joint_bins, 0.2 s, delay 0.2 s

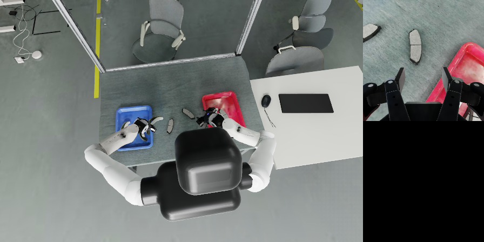R joints -36 -31 61 -105 50 21 56, 426 -110 150, 53 29 -80, 62 -77 14, 59. L joints -52 41 -81 -95 -31 15 -53, 413 228 111, 36 -11 -93, 62 77 15, 39. Camera -34 47 1260, 36 -2 -93, -11 -99 -2

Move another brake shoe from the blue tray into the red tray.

125 127 133 125 133 116 121 174 119 116 121 131 120 111 126 0
